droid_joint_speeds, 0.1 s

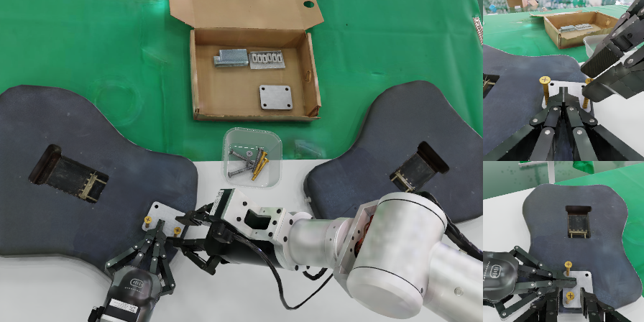R joints 36 14 -150 91 29 -51 79, 319 139 98, 26 55 -80, 91 -42 0, 30. L joints 6 -8 82 -51 -144 51 63, 331 171 62, 88 -33 -34, -35 -94 0, 0. Camera 136 198 885, 35 -19 -92, -8 -98 18

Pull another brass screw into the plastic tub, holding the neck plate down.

[0.02, -0.04, 0.00, 0.03, -0.02, -0.10, 0.07, 0.94, 0.00, 0.00, 0.00, 0.00, 0.00, 0.00, 0.00, 1.00]
